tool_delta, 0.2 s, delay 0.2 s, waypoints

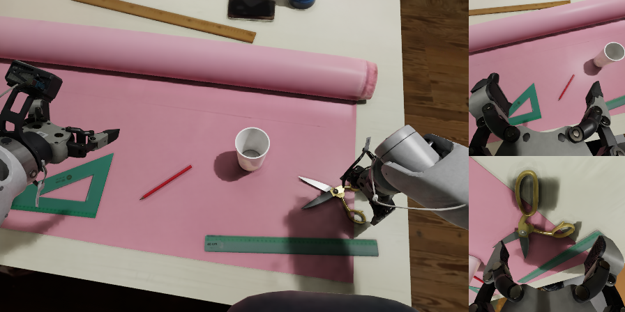R 302 803 233, -2 100 0, 58 1 -81, 121. L -266 540 303, 28 57 77, 93 2 -36, 121. Camera 855, 0 92 39, 100 0 0

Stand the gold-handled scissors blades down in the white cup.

R502501509499502519500
